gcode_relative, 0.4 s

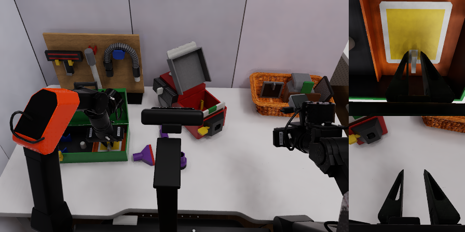R 201 -310 212, 81 12 -57, 16 -99 1, 27. L 285 226 31, 18 1 -98, 7 -100 0, 15. Camera -385 -19 859, 70 2 -71, 3 -100 0

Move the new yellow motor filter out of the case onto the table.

T1 G91 G1 X0.0 Y0.0 Z0.0 A0.0 B0.0 C0.0 S28.0
T2 G91 G1 X0.1 Y-0.5 Z8.6 A0.1 B0.1 C0.1 S0.0
